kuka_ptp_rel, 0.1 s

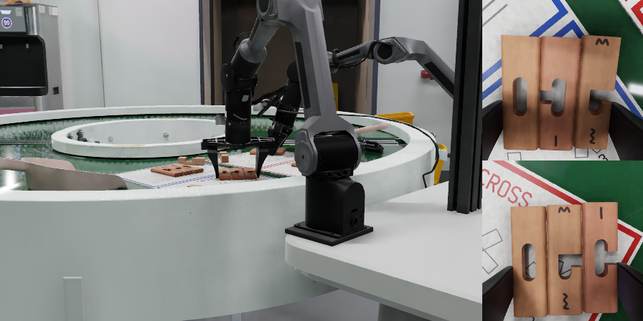R joints 16 140 -115 9 54 -22, 527 -131 18, 28 19 -94, 55 -84 0, 86. L joints -19 111 -67 -6 40 25, 365 158 16, 17 -13 -98, -63 -78 0, 86. Camera -602 1057 288, 72 -67 -18, -69 -73 -1

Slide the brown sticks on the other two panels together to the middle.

R: PTP_REL {A1 1.57, A2 -0.78, A3 1.38, A4 -1.26, A5 -0.90, A6 4.59}
R: GRIP(83.0)
L: PTP_REL {A1 0.34, A2 -1.08, A3 1.96, A4 0.71, A5 -1.14, A6 -3.44}
L: GRIP(82.7)
